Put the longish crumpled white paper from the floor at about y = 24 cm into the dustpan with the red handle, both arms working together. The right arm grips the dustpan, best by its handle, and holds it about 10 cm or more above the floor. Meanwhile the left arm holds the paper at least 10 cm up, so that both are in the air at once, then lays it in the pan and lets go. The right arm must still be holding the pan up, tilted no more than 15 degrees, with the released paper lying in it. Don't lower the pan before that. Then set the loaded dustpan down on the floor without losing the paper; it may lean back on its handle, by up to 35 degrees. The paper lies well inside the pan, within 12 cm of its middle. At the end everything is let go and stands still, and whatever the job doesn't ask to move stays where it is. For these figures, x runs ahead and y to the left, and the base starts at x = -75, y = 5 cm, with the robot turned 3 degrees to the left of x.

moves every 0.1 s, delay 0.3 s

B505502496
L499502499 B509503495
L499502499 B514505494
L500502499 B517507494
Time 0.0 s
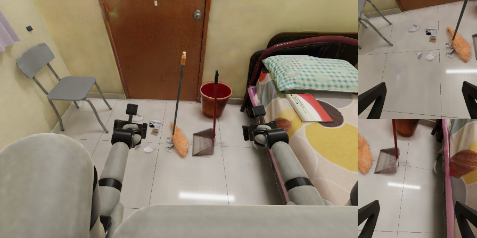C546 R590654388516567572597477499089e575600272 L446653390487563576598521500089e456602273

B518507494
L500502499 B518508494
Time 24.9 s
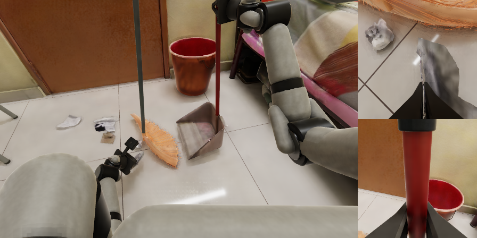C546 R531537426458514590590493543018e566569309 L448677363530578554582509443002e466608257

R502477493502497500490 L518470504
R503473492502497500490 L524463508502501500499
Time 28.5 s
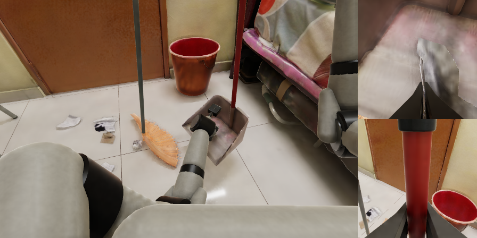C546 R540514407433513573573492568018e583561306 L536656383538581545577499436002e497597281

L502492513
L501493513
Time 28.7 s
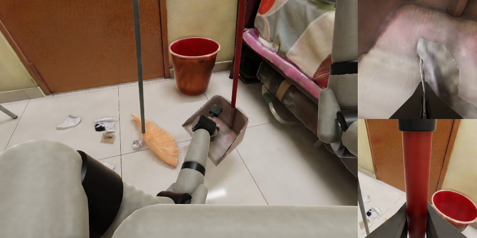C546 R540514407433513573573492568018e583561306 L537657384537581546577500437002e497596282

L501495513e496494511
L503496512e496494512
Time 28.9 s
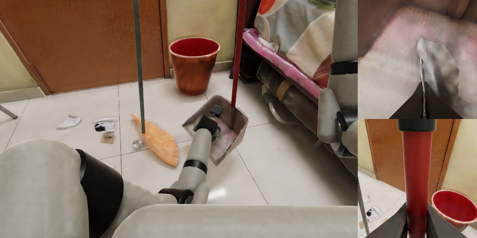C546 R540514407433513573573492568018e583561306 L538658385537581546578500437002e499595283

L501495514503499500499
L498495511503499501499
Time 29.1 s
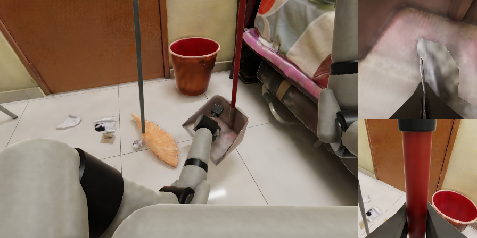C546 R540514407433513573573492568018e583561306 L539658385537581546578500437002e499594284

L497495508
L497493508
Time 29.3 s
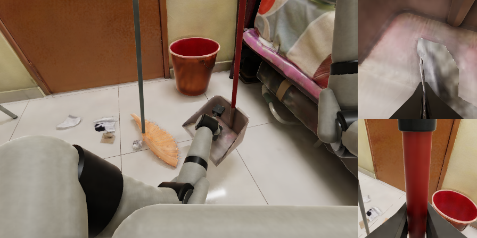C546 R540515407433513573573492568018e583561306 L540659387537580547578500437002e498593286

L497493508
L497494507
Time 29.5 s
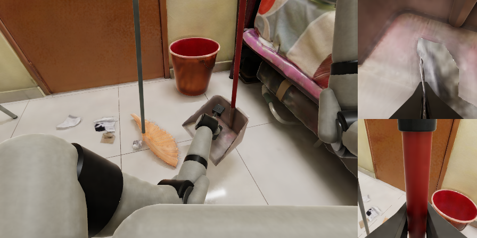C546 R540515407433513573573492568018e583561306 L540659387537580547578501438002e498592287

L498494507
L498495506
L498495505
L499496504
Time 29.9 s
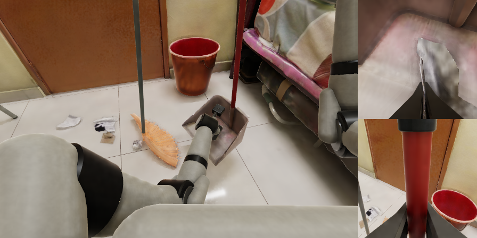C546 R540515407433513573573492568018e583561306 L540659387537580547578501438002e498592287

L500498502
L500499502
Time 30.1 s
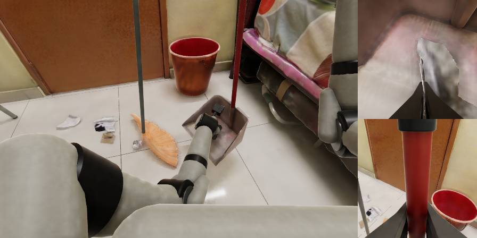C546 R540515407433513573573492568018e583561306 L540658388536580548578501438002e498592287

hold
hold
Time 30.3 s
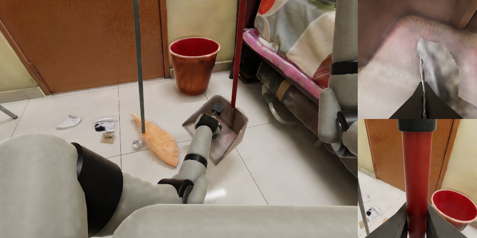C546 R540515407433513573573492568018e583561306 L540658388536580548578502438002e498592287

hold
hold
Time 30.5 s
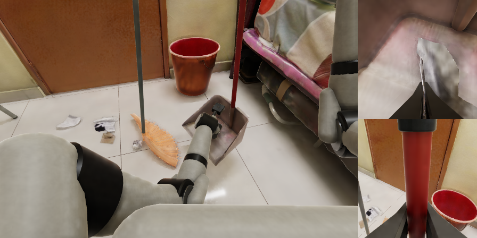C546 R540515407433513573573492568018e583561306 L539657389536579549579502438002e498592287

L500500499500500500540
L500501499499500500540
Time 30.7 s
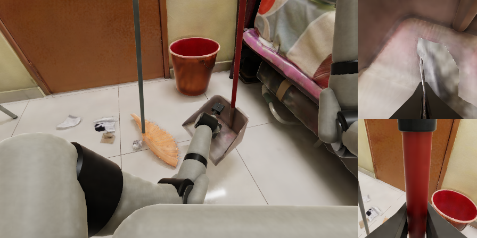C546 R540515407433513573573492568018e583561306 L539657389536579549579502438002e498592288

L500501499499500500540
L500500500500500500524
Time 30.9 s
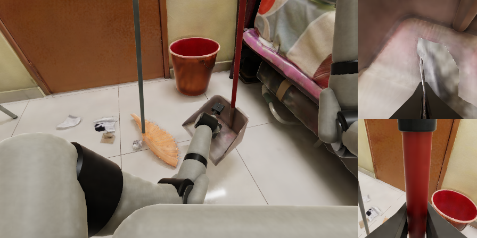C546 R540515407433513573573492568018e583561306 L539657389536579549579502438010e498592288

L500501499500500500511
hold
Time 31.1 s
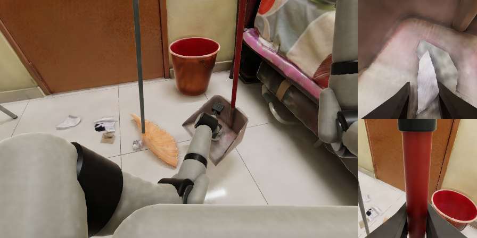C546 R540515407433513573573492568018e583561306 L539657389536579549579502438044e498592288

hold
hold
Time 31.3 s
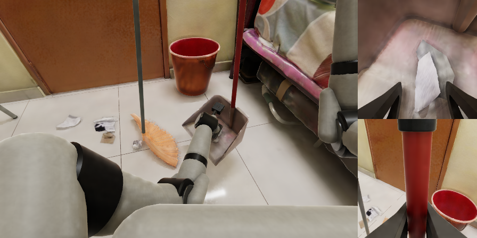C546 R540515407433513573573492568018e583561306 L540657389536579549579502438054e498592288

hold
L498494496500500500515
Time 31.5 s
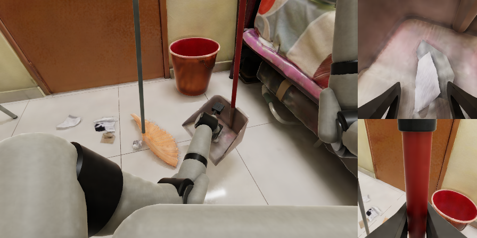C546 R540515407433513573573492568018e583561306 L540657389536579549579502438054e498592288

L496486492500500500515
L492478485500500499515
L487479477499500500508
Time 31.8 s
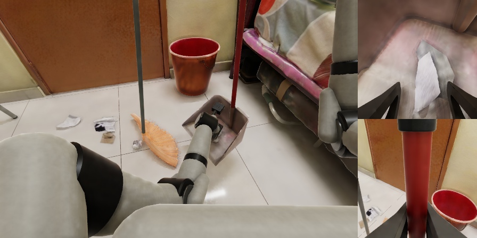C546 R540515407433513573573492568018e583561306 L539657389536579549579502438057e498592287

L480482472498500500512
L478482471498500500508
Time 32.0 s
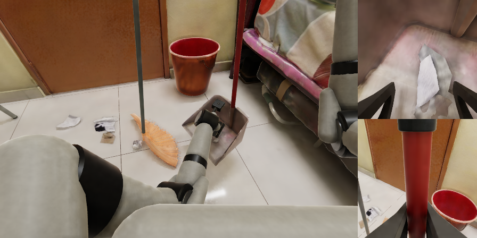C546 R540515407433513573573492568018e583561306 L538650388537578550579502439071e497595284

L476484473499500501512
L479486475500500501508
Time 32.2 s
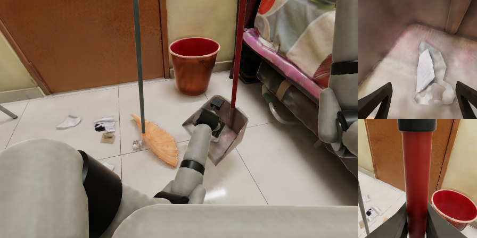C546 R540515407433513573573492568018e583561306 L535645383537578550579501439078e493599279

L488494484499500501505
L496501492e490502498
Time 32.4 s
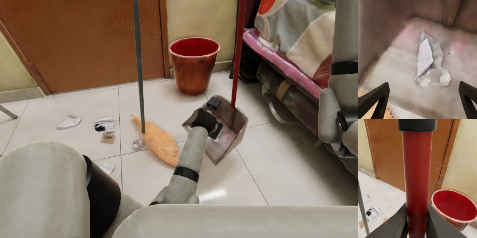C546 R540515407433513573573492568018e583561306 L530640378537579550579502439085e489601275

L501503497e494501501
L500502498
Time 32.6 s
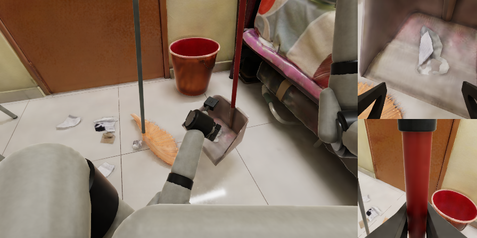C546 R540515407433513573573492568018e583561306 L527638375536579550580503440089e486603273

hold
hold
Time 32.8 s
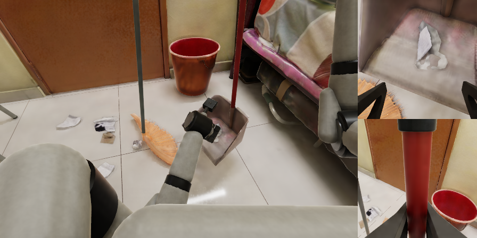C546 R540515407433513573573492568018e583561306 L528639373537579548579500439089e485603272

hold
hold
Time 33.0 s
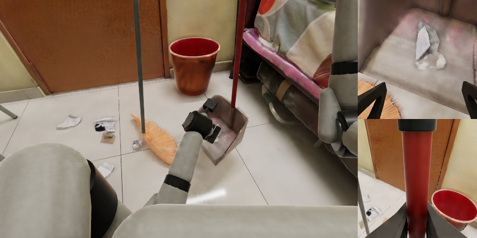C546 R540515407433513573573492568018e583561306 L527639373536579549579501439089e485603272

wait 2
R500513500
R500525500
R500536500
R499541500
R500535500
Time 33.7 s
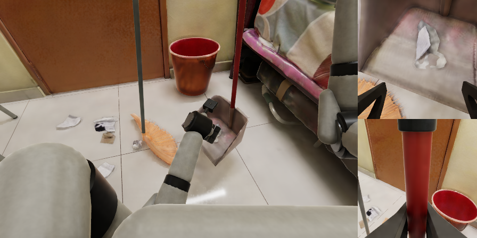C546 R540516406433512573573492568018e583563305 L527639373536579549579501439089e485603272

R500531500
R500529500
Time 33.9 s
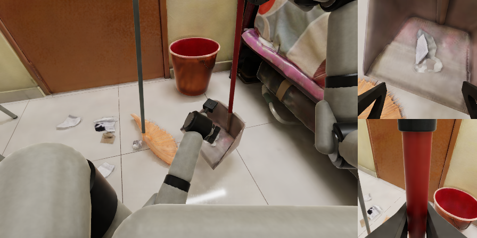C546 R540526406432513572572494569018e583569302 L527639373536579549579501439089e485603272

R500528501
R500521500
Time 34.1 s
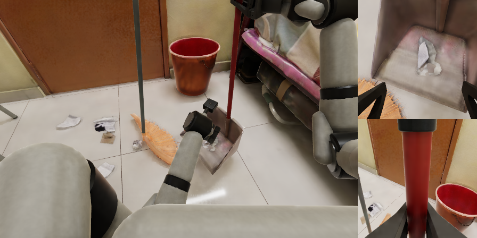C546 R540532406432513572572494569018e583573300 L527639373536579549579501439089e485603272

R500515500
R500512500
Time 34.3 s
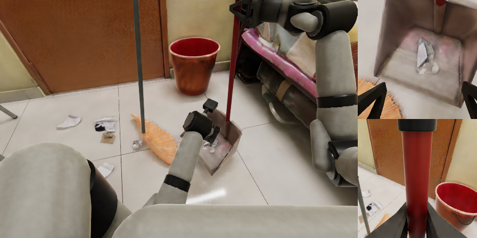C546 R540537406432513572572494569018e583575298 L527639373536579549579501439089e485603272

R499511500
R499510500
